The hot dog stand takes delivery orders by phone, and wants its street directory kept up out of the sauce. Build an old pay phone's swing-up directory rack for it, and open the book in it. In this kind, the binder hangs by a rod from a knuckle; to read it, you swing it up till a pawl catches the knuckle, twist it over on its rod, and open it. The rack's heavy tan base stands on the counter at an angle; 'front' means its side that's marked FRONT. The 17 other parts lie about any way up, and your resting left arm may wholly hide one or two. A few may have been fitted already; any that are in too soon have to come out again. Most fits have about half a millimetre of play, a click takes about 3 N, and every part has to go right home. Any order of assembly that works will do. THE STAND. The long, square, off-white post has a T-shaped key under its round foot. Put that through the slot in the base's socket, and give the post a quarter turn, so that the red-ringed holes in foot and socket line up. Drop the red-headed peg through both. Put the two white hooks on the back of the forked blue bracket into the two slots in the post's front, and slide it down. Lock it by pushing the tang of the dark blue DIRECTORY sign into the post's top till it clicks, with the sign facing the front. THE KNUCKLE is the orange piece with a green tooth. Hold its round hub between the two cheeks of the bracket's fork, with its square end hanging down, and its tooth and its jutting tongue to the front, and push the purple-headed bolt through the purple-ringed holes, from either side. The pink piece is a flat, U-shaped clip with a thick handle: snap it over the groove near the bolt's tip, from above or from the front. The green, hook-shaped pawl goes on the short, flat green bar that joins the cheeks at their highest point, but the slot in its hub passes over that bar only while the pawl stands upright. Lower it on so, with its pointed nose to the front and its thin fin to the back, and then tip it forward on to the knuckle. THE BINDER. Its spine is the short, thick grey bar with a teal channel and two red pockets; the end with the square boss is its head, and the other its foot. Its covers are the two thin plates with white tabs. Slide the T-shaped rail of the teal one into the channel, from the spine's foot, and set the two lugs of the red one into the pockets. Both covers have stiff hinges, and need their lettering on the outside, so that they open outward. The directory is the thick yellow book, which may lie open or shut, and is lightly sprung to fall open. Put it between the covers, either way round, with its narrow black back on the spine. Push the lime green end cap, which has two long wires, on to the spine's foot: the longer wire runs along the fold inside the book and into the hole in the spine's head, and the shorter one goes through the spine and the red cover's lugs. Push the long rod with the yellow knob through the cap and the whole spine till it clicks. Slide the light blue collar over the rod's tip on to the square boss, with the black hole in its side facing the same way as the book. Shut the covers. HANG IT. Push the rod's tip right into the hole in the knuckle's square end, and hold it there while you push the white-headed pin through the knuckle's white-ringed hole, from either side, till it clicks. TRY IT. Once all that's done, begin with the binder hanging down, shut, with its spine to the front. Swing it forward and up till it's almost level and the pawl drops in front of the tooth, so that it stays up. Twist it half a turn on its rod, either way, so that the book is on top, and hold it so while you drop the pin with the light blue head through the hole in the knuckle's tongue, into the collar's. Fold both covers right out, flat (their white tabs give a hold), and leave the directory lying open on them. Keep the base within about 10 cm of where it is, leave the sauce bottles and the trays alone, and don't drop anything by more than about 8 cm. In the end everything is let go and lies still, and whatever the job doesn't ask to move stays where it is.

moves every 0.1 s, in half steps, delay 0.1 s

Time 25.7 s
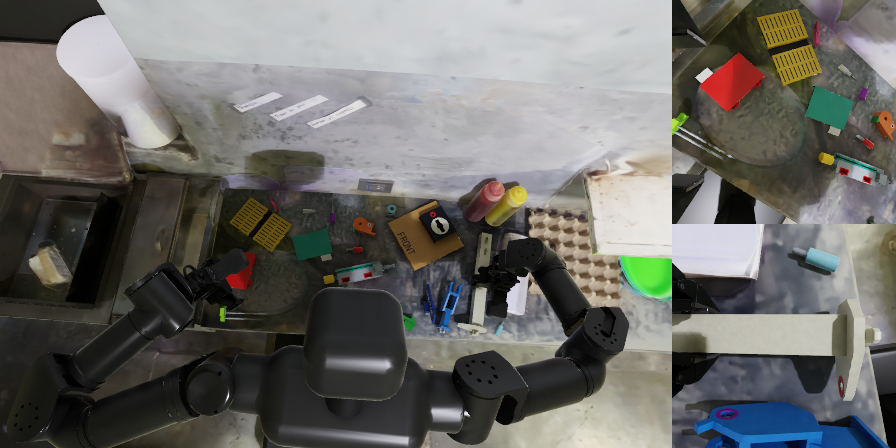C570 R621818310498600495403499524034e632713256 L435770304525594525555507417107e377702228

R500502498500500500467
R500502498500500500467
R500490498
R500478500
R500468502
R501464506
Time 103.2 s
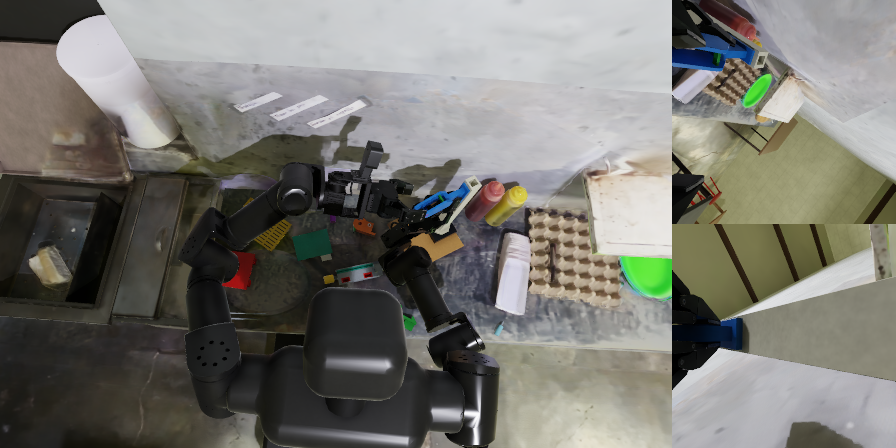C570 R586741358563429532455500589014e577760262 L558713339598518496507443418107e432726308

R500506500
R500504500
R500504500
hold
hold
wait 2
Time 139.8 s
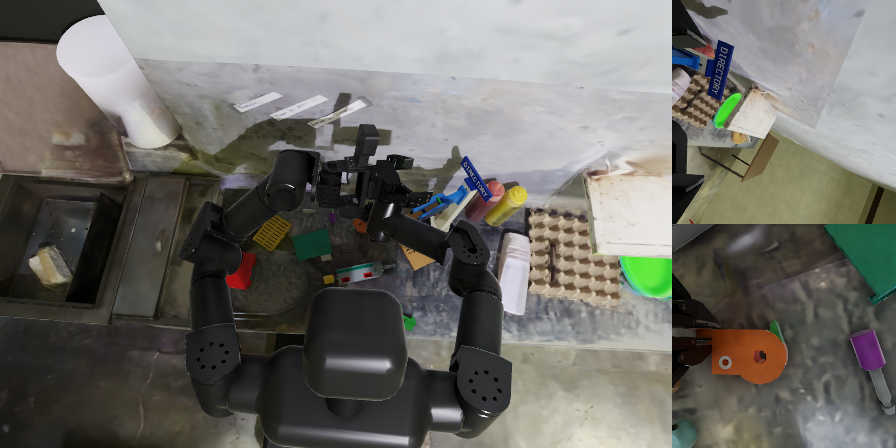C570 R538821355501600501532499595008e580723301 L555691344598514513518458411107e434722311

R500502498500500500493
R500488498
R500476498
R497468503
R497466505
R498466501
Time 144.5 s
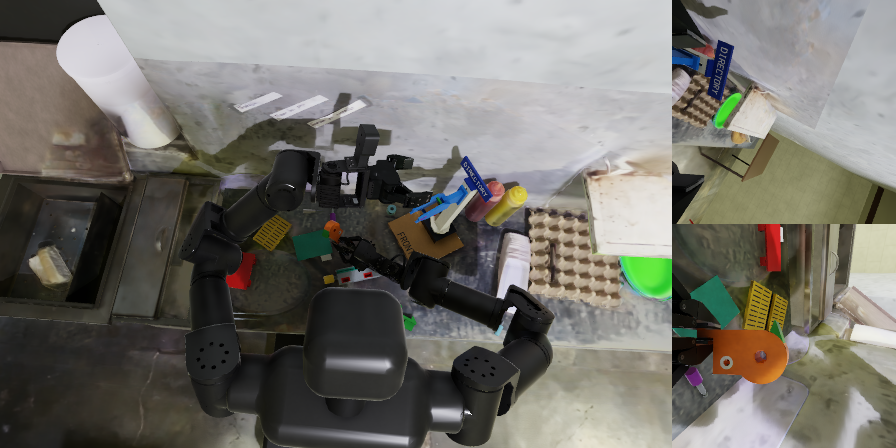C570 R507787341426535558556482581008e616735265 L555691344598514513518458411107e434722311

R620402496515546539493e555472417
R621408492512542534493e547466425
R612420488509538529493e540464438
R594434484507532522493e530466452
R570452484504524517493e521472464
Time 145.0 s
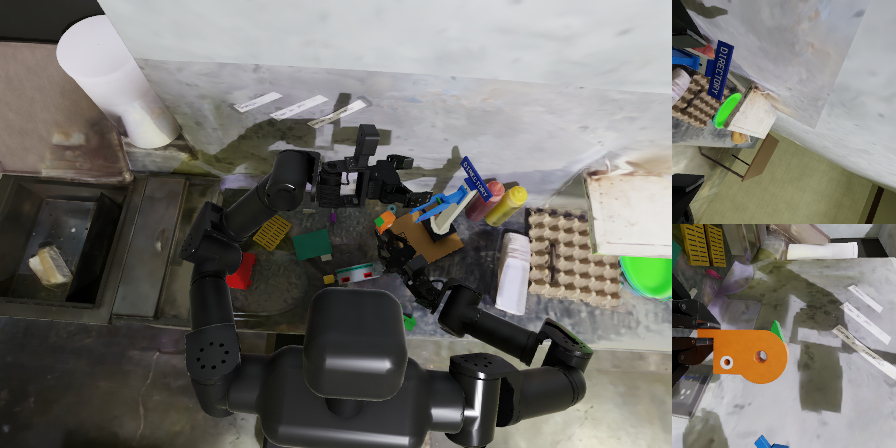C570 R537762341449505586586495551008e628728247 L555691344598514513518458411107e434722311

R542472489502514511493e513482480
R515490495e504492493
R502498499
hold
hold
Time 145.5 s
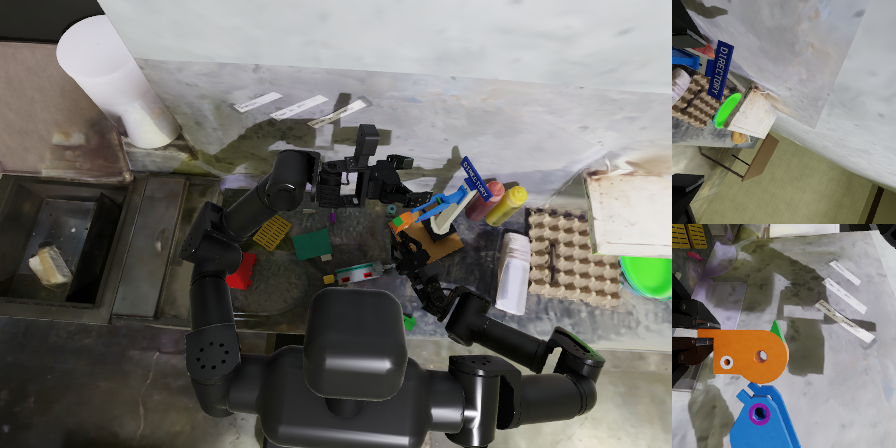C570 R544757340457501590590500543008e630725243 L555691344598514513518458411107e434722311

hold
L503512505498496501500e498502500
L505548522490488508500e492502498
L500600541481476520500e483502494
L485656564472464532500e473502492
L465692570466456539500e467502490
L437718565463450544500e464502487
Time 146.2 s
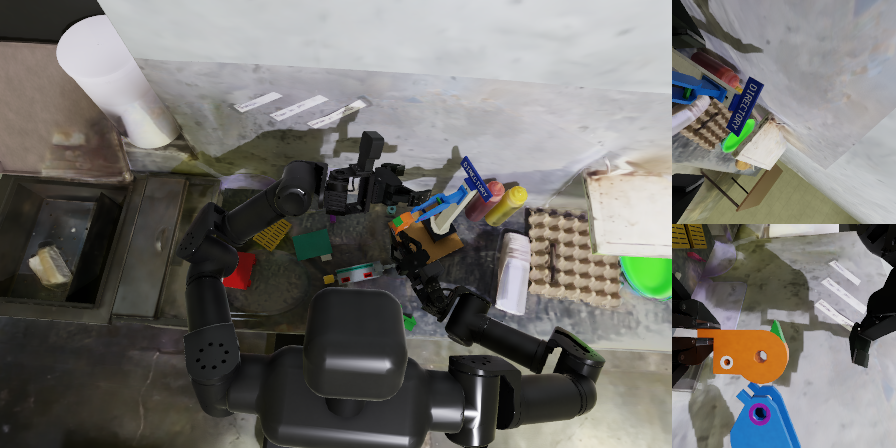C570 R544757340457501590590501543008e630725243 L555713353590532529542449425107e432723310

L411722553464450549500e462502487
L397704537468454548500e468500488
L402662524474462539500e474500490
L429604512484476525500e481500493
L465542508493490511500e488498497
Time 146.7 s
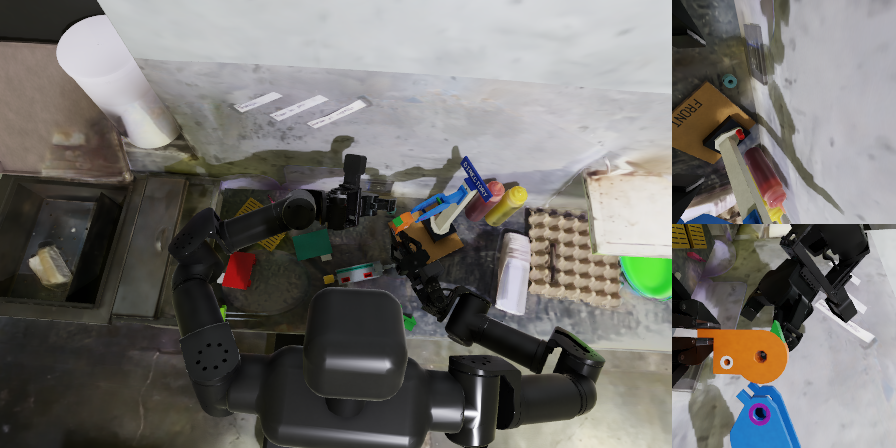C570 R544757340457501590590501543008e630725243 L536760362557570543582456463107e425724307

L484510508
L487502509
L488502507
L488502507
L490502508
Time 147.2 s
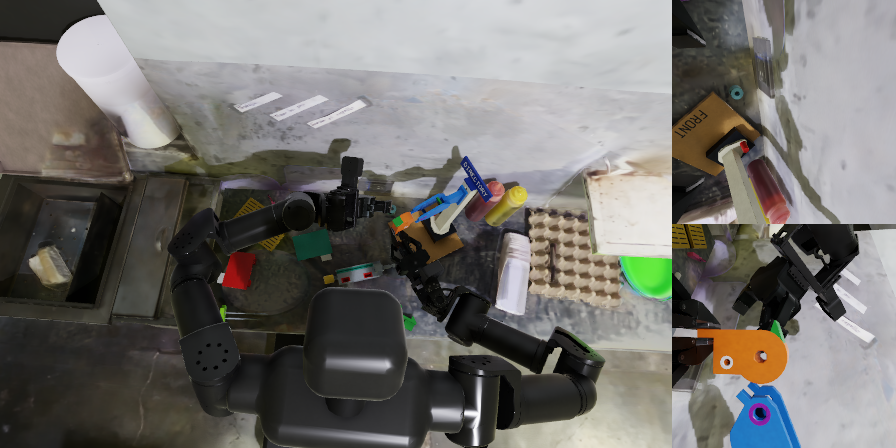C570 R544757340457501590590501543008e630725243 L533763363554572543584457465107e424723307

L493502504
L495502503
L498500501
hold
hold
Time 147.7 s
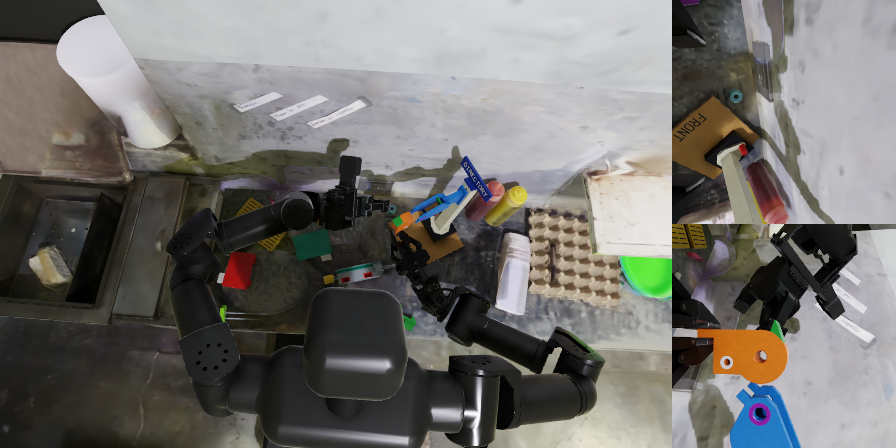C570 R544757340457501590590501543008e630725243 L532763363554572543584458466107e424724307

L488532505496494507500e506504501
L457614514488478526500e518512500
L415698512479460546500e534522502
L386730495476454558500e545530501
L374700484482460557500e544528498
L408628482490474541500e531520499
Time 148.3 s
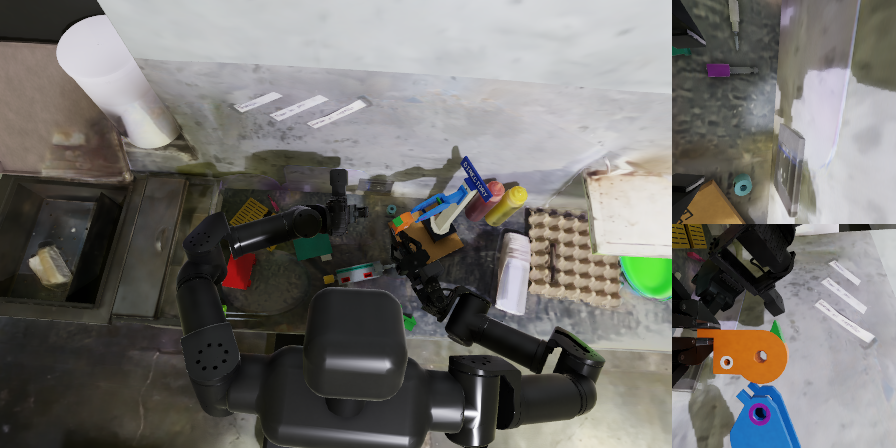C570 R544757340457501590590501543008e630725243 L511800367513589543599487498107e429727307

L466552488496492518500e518508500
L506510493
L515500495
L517498496
L515498495
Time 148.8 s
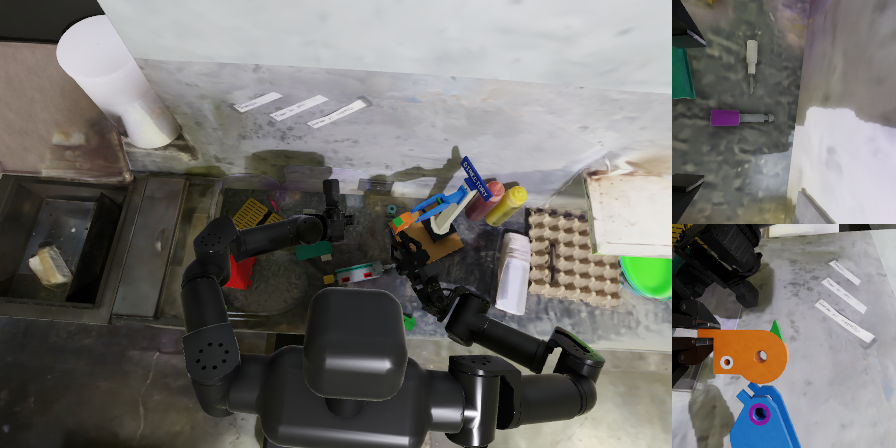C570 R544757340457501590590501543008e630725243 L501811366497591541600500506107e431729307

L509500496
L505500497
L504500499
hold
hold
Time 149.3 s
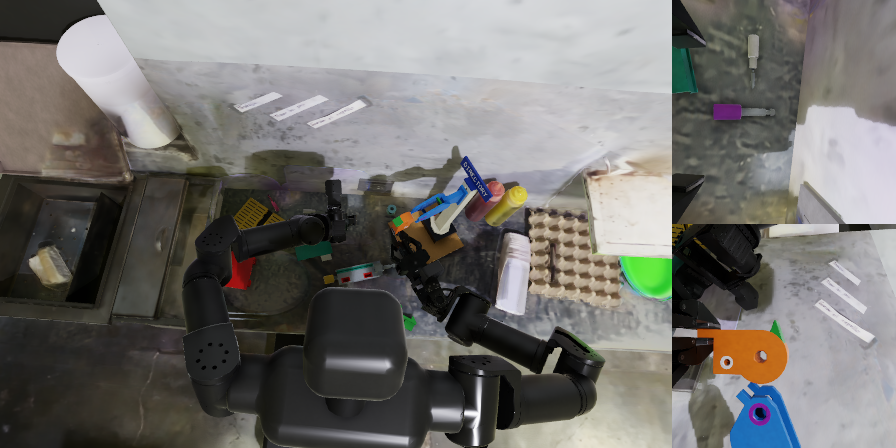C570 R544757340457501590590501543008e630725243 L503811365498591541600500505107e432729307

hold
hold
L501516506500500500460
L503532515500498500460
L499536512500498502460
L496532509500500502460
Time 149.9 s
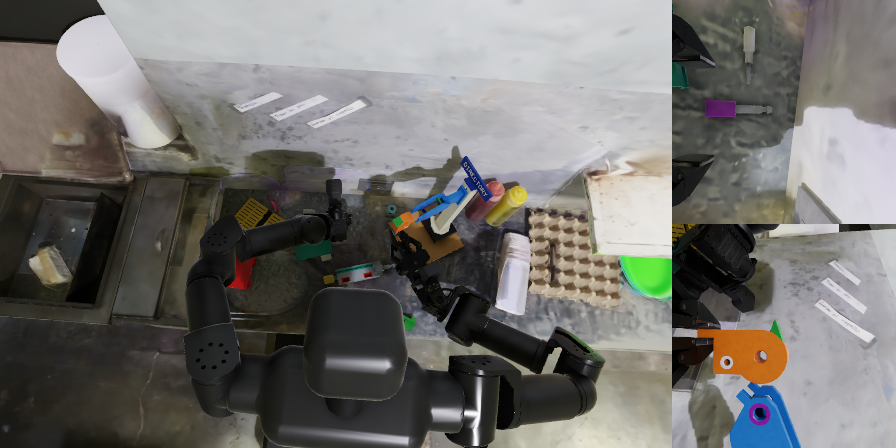C570 R544757340457501590590501543008e630725243 L503815367498591541600499506074e435730307

L496528509500500502473
L496528509500500502484
L499516504500500500460
L498506500500500500460
L498502500500500500470
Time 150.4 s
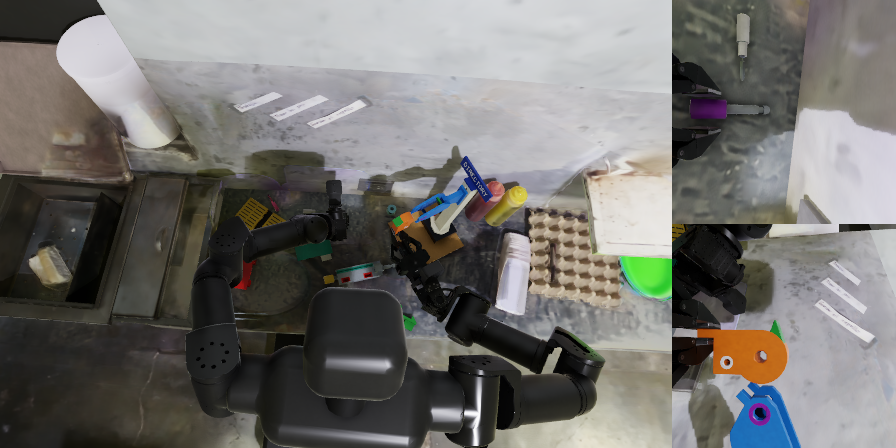C570 R544757340457501590590501543008e630725243 L503820369498591541600500506024e438731307

L498502500500500500482
L498502500500500500482
L498502500500500500482
L498466500
L498432500
L494408509
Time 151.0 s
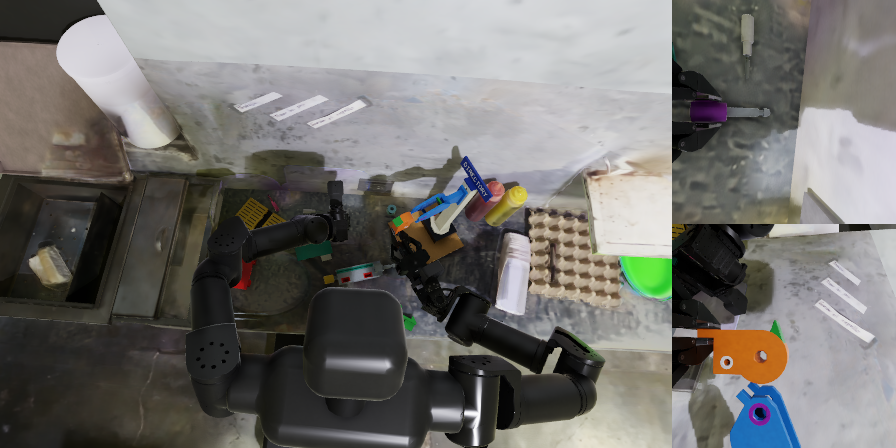C570 R544757340457501590590501543008e630725243 L504817368498592540600500505019e437730307

L491408512
L494444509
L492478508
L487498503
L486500505
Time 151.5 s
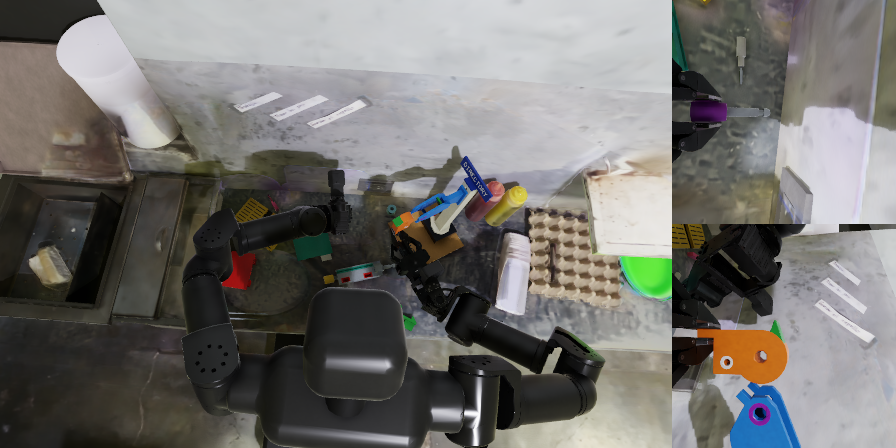C570 R544757340457501590590501543008e630725243 L505803369499591541600499505019e433725309

L486500505
L486500505
L491500504
hold
hold
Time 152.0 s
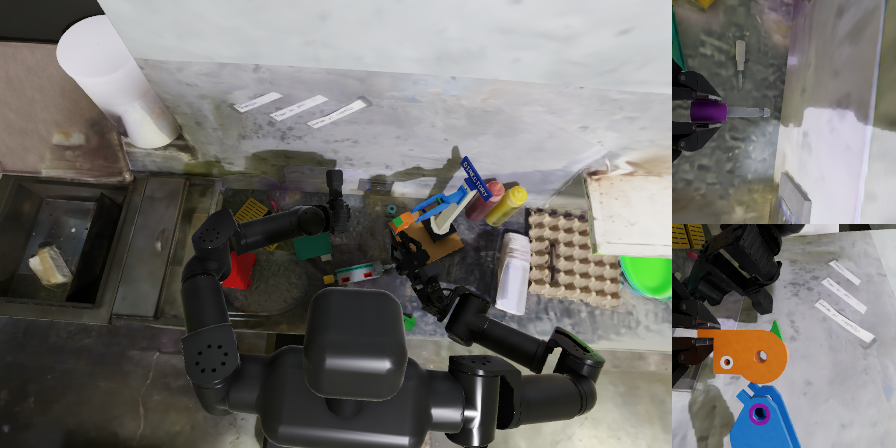C570 R544757340457501590590501543008e630725243 L503803369498591541600500506019e432725309

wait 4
L500502502e500500500
L498506508506500501490e500506498
L496510516514500501490e498514493
L496516516521500499490e495522486
L497518514525502498490e492526482
L499516512530502497490e493530480
L506510510534504496490e493534476
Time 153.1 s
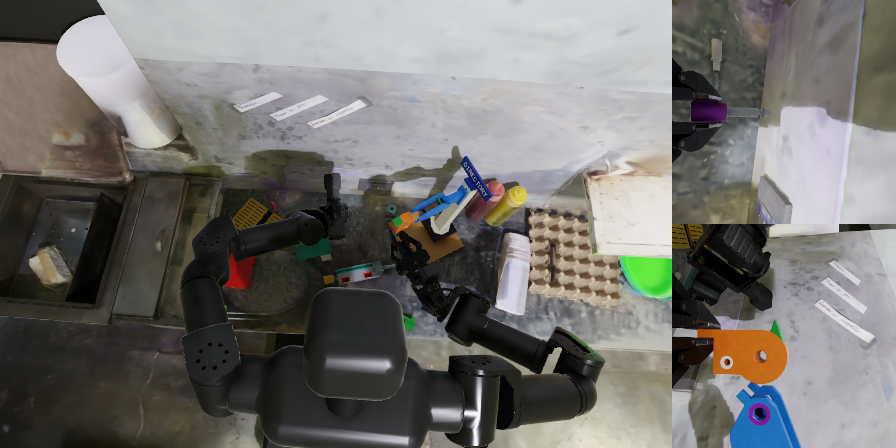C570 R544757340457501590590501543008e630725243 L502804375498582558600498505019e431729306

L516504504536510494490e492536473
L522496495537512490490e491536471
L528486484538514489490e489536469
L538480472536518486490e489534469
L542474461535520484490e491532469
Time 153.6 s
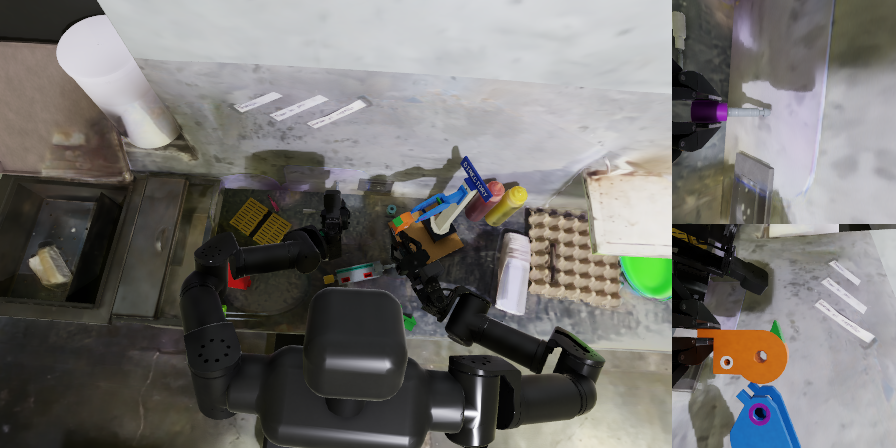C570 R544757340457501590590501543008e630725243 L507800377511555583599491493019e428737300

L542470453532520485490e491530469
L542468446528518484490e492526471
L538468443524518485490e494522474
L531474448519516488490e493518478
L522482458513512491490e494514482
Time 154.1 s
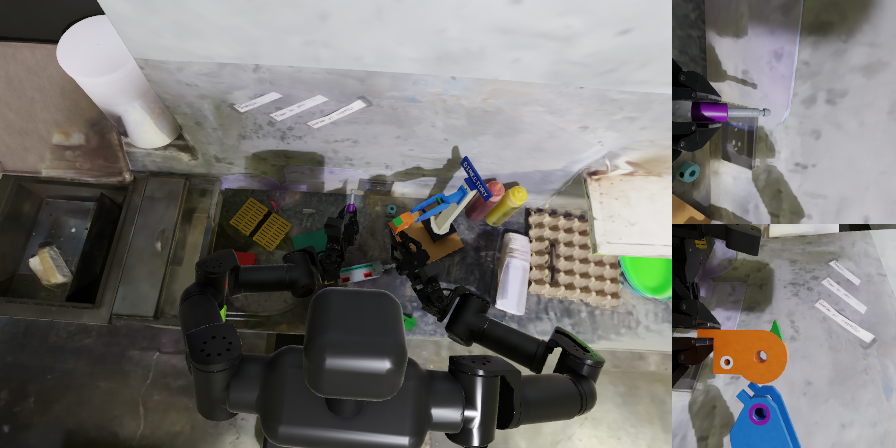C570 R544757340457501590590501543008e630725243 L517790366531527591595482473019e426743293

L515490473508508494490e497508489
L507496487e499504496
L501502496
hold
hold
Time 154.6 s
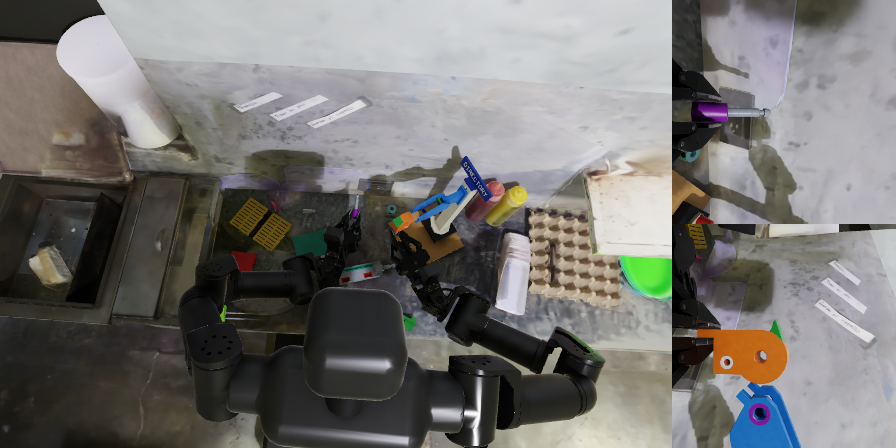C570 R544757340457501590590501543008e630725243 L520788362536521591592480467019e426745291

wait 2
L503492505504502499490e502500500
L511464521515508497490e504496507
L522430544530514495490e509492513
L529392560547520495490e514488520
L539370559558528498490e521484526
L551358543565536501490e525482531
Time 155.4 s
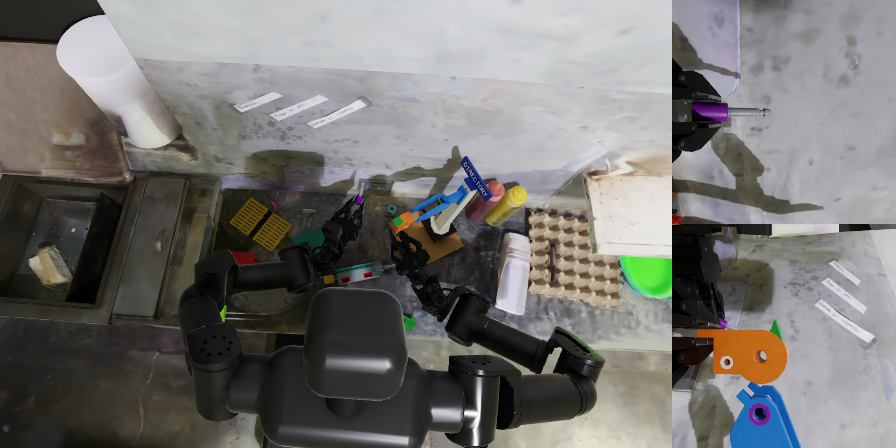C570 R544757340457501590590501543008e630725243 L524772370549496587586490451019e427743294

L551362527570540509490e527478531
L550380508570542519490e527476531
L546408490568542527490e525474531
L540440481564540534490e527472531
L532474479556538540490e528472529
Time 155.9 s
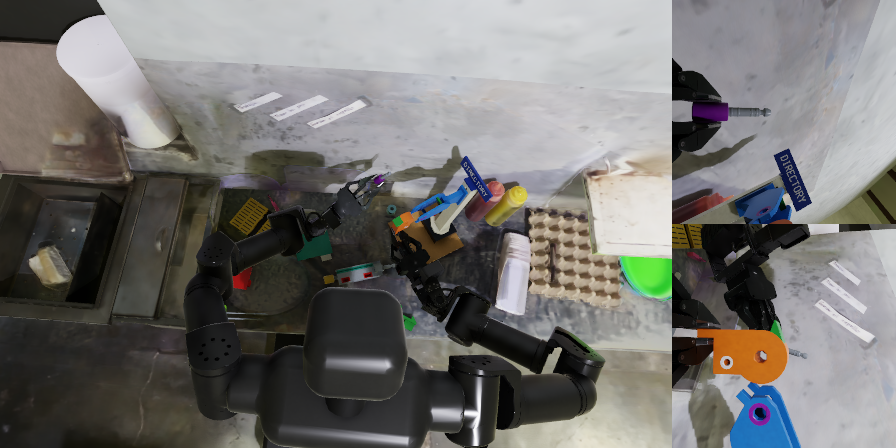C570 R544757340457501590590501543008e630725243 L535746371582466546557542429019e431737301

L521500482547534542490e526474527
L512516486540528540490e525476523
L504522491531522534490e522480520
L501520496523516526490e519484515
L504510499513510515490e516490510
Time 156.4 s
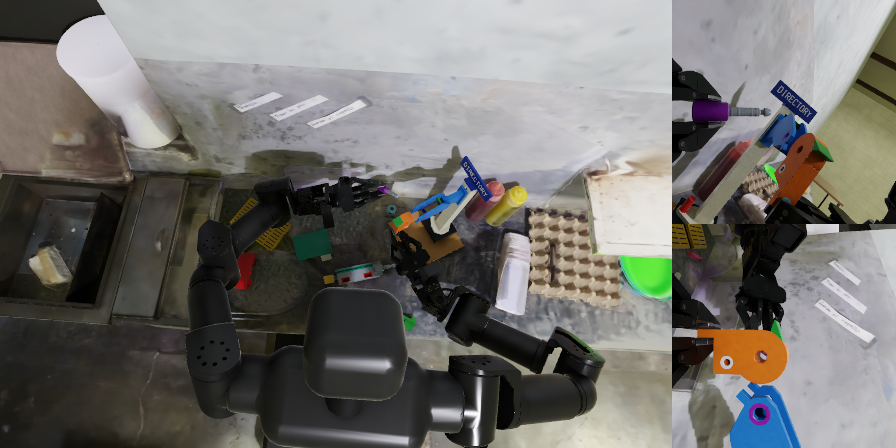C570 R544757340457501590590501543008e630725243 L537750366599490512515580442019e435732306

L509496498505504503490e511496505
L513492497
L514492495
L514492495
L512492495
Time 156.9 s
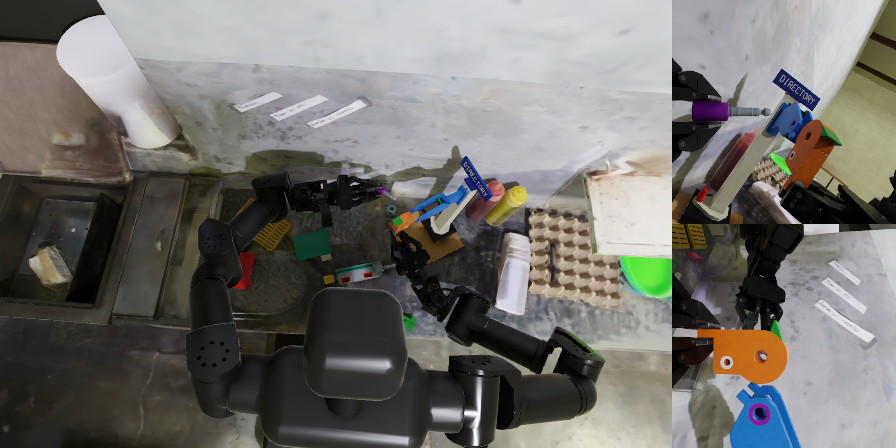C570 R544757340457501590590501543008e630725243 L536752366599494509510583445019e437731307

L512492495
L509494496
L506496499
L502496500
L500498500
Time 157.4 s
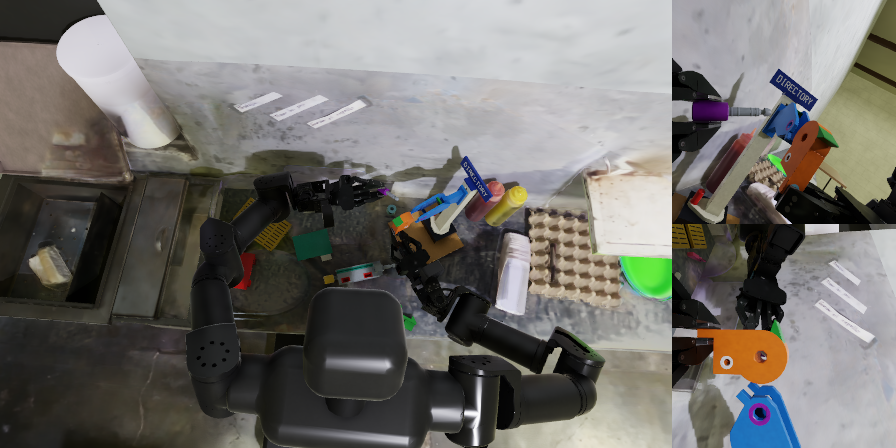C570 R544757340457501590590501543008e630725243 L538751366599493508510583445019e437731307

hold
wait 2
L504498499501502504490e501496502
L519492496509510514490e510484511
L536482494519518525490e523468522
L550470498527522533490e534454529
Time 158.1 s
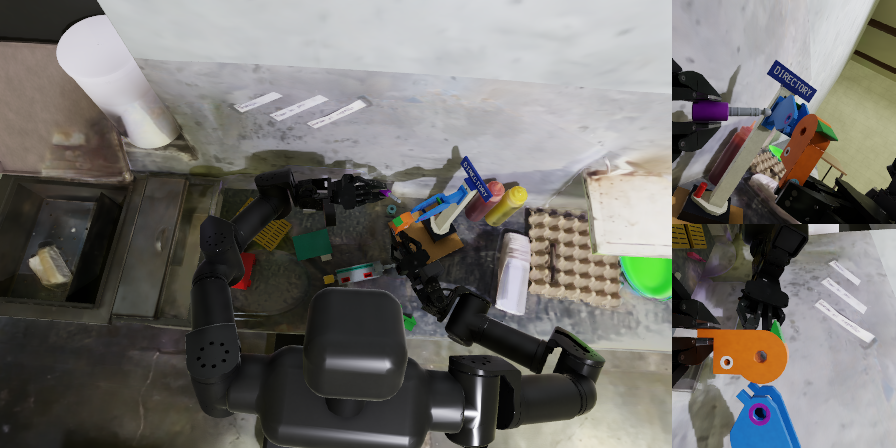C570 R544757340457501590590501543008e630725243 L540751365600501503500585448019e439728308

L550468498529524540490e538446532
L540466505529520542490e536444529
L531466509528516540490e533446524
L522470510524512530490e529454517
L515478506516508518490e520470511
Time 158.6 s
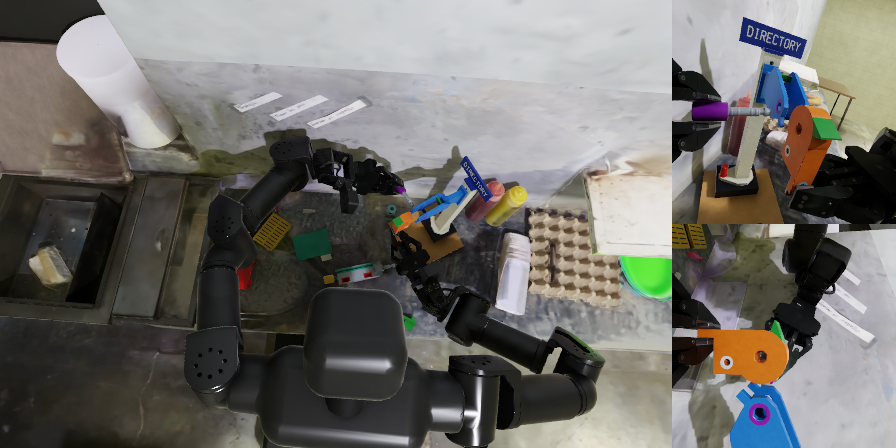C570 R544757340457501590590501543008e630725243 L549746365592538490461588472019e447717315

L505492503506502508490e509488504
hold
hold
hold
hold
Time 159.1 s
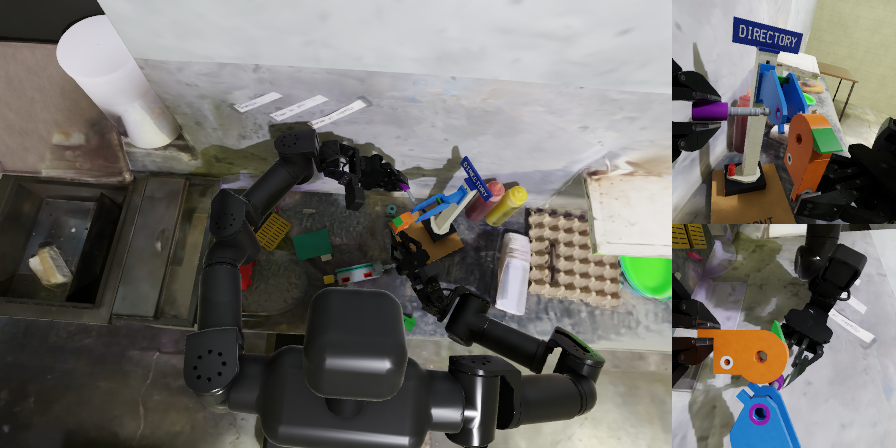C570 R544757340457501590590501543008e630725243 L551743366589544490455587478019e449713316

R504500501
R507498504
R509498504500502498493
R509498506
R509498506
R507498504
R509500504
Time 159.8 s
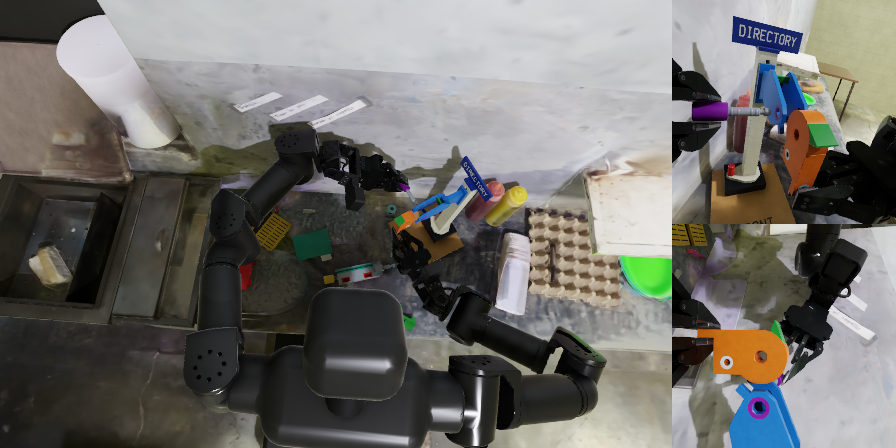C570 R545757340457501590590500543008e631724242 L551744366589544490455587478019e449713316

R511500507
R511500507
R505498503
R504498501
hold
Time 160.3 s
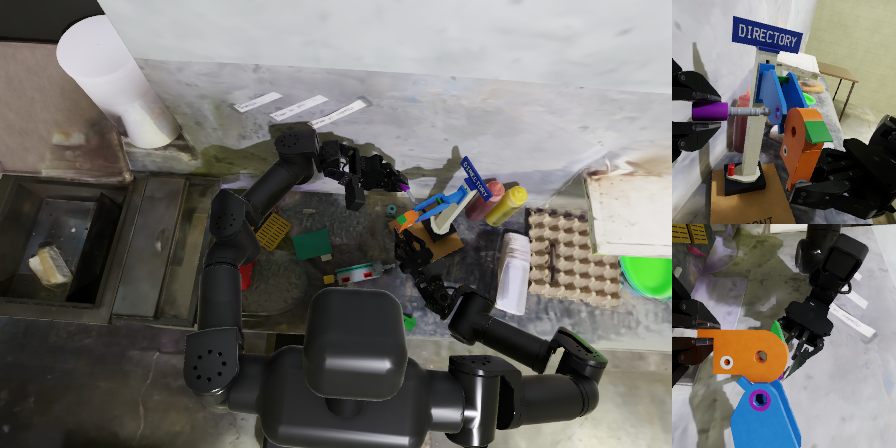C570 R547757341457501590590500543008e631724242 L551744366589544490455587477019e449713316

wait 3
R507498504
R513498507
R511500507
R509500504
R509500504
R511500507
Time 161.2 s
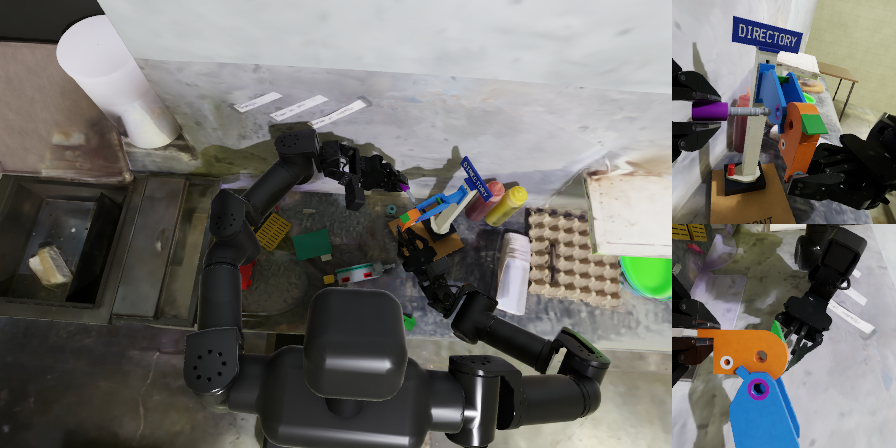C570 R549757342457501590590500543008e631723242 L551744366589544490455587477019e449713316

R509500506
R509500504
R511500505
R509500504
R507500504
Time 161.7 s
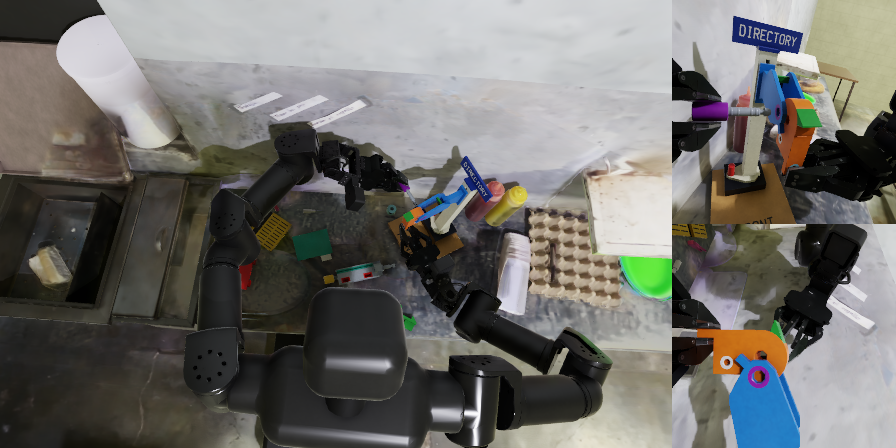C570 R551757343457501590590500543008e632722242 L551744366589544490455587477019e449713316

R507500504
R511500505
R509500504
R509500504
R509500504
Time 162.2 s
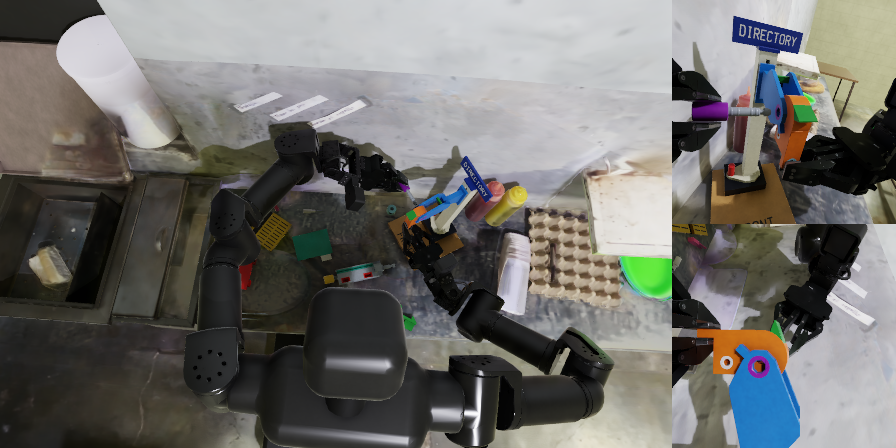C570 R553757344457501590590500543008e632721242 L551744366589544490455587477019e449713316

R509500506
R507500504
R503500503
R502500500
hold
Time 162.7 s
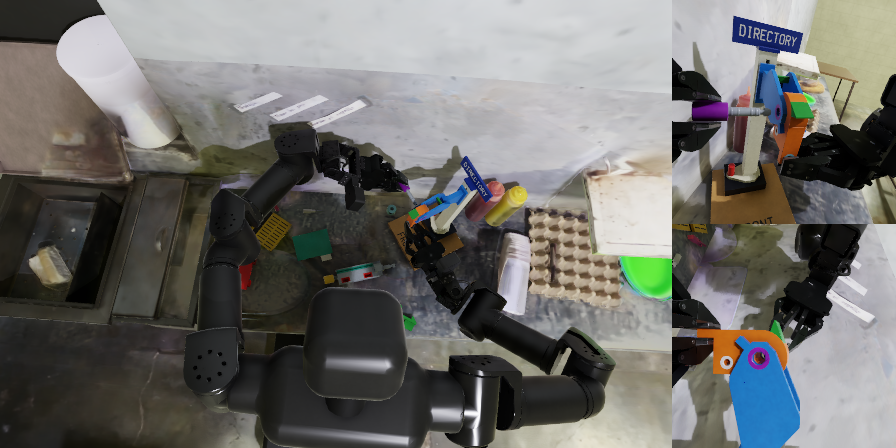C570 R555757345457501590590500543008e632721242 L551744366589544490455587477019e448713316

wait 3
L501498496500502500490
L502498490
L505498489
L505498487
L505500487
L505498487
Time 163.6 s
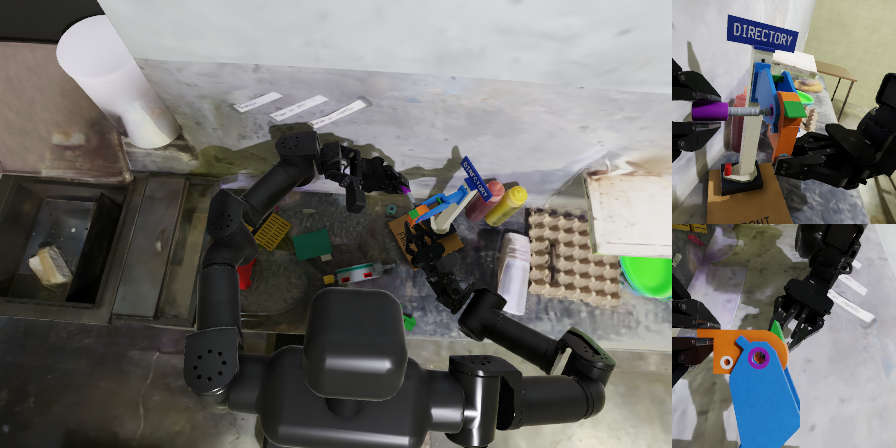C570 R555757345457501590590500543008e632721242 L551744364589544490455586478019e447714316

L504498491
L506500491
L503500497
L503500497
L503502497
L503502497
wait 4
L506500493
L507500487
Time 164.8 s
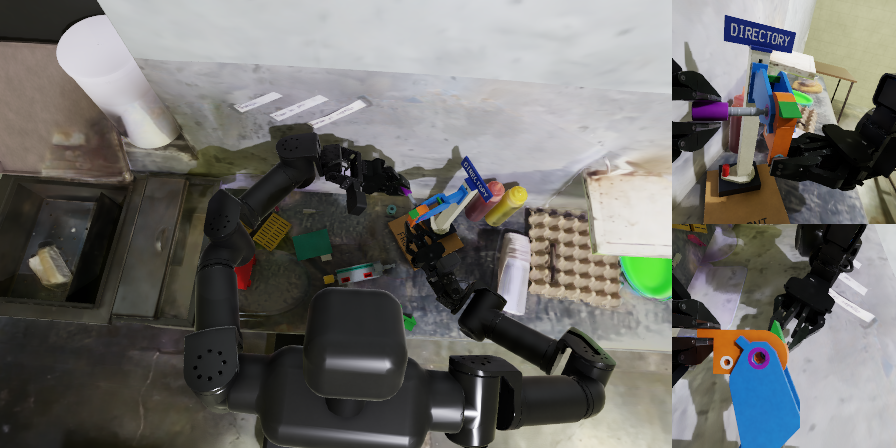C570 R555757345457501591591500543008e632721242 L552743362589544490455587478019e445714316

L507500489
hold
hold
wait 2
L501500494
L505500489
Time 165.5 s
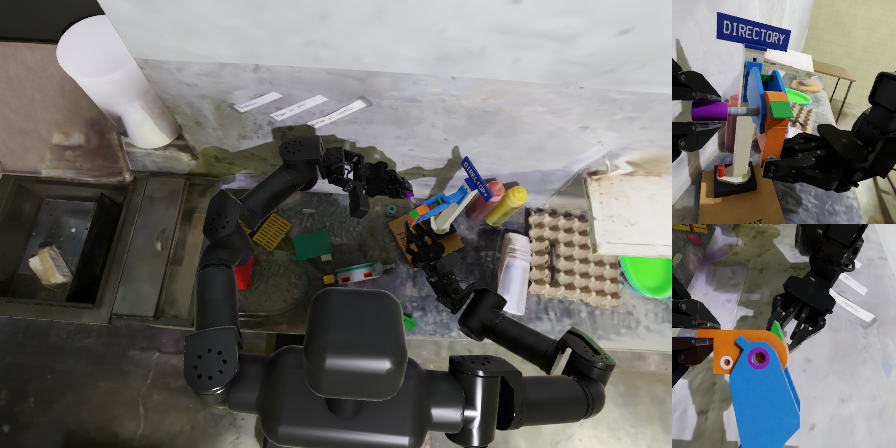C570 R555757345458501591591500542008e632721242 L553743360589544490455586478019e444715315

L508498483
L509500481
L502500490
L505500487
L508498483
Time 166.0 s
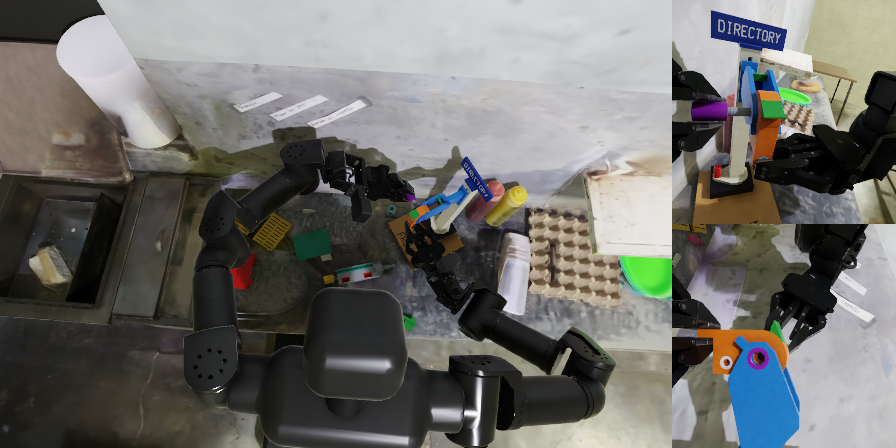C570 R555757345457501591591500543008e632721242 L554743358589544490455587478019e442716315

L508498485
L505498489
L504500491
L504500491
L504500491
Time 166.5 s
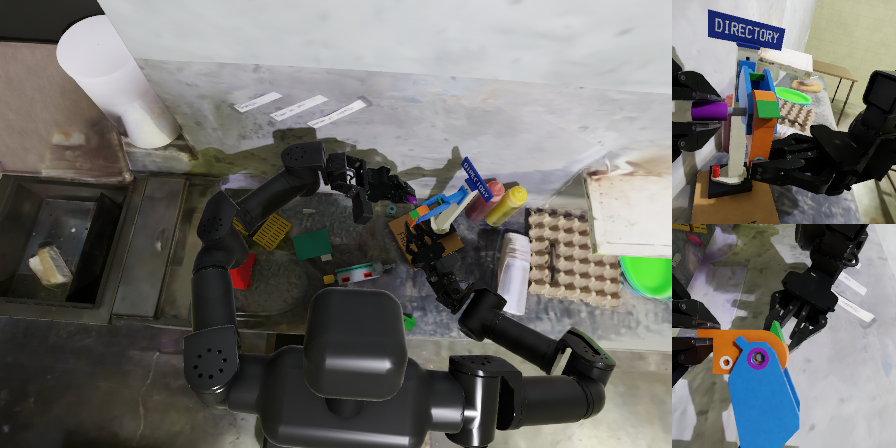C570 R555757345458501591591500542008e632721242 L555743357589544491455586477019e441716315

L504500491
L504500491
L504500491
L504500491
L504498491
L504498491
L504500491
L504500491
L504500491
L500498502
L492498515
L492498523
L492498527
L495498519
L500498510
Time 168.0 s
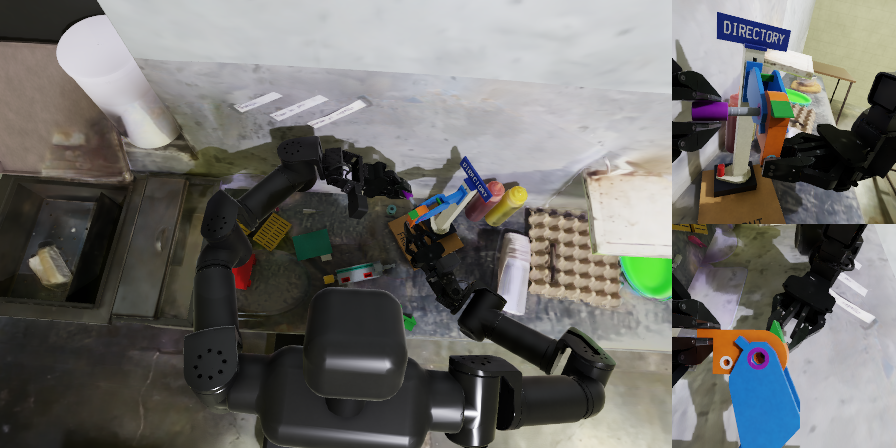C570 R554757345457501590590500543008e632721242 L552744360590543489455587478019e444715315

L499498512
L496498516
L496498516
L499498514
L504494509
